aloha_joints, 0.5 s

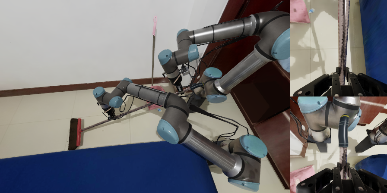R joints 80 -104 121 -78 -85 -10, 257 -139 550, -45 17 -88, 7 99 16, 21. L joints 53 -17 30 -91 -87 -34, 756 -130 287, -12 17 -98, 7 98 16, 21. Camera 564 330 1266, -7 -54 -84, -99 13 0
[0.932, -0.298, 0.518, -1.591, -1.511, -0.588, 0.24, 1.392, -1.823, 2.104, -1.361, -1.485, -0.173, 0.24]

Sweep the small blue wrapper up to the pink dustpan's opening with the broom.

[0.938, -0.238, 0.450, -1.621, -1.488, -0.587, 0.00, 1.398, -1.794, 2.194, -1.526, -1.481, -0.170, 0.00]
